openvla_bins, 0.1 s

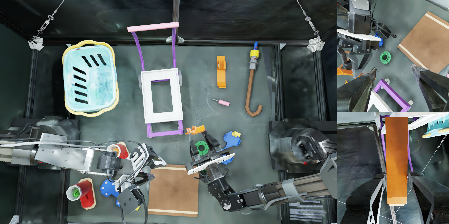R 91 71 680, -36 -81 46, -93 31 -19, 31. L -31 168 601, 73 31 61, -60 71 37, 51. Camera 866, -1 -15 -99

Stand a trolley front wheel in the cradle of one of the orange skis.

123 132 127 138 132 119 0 128 128 128 128 128 128 215
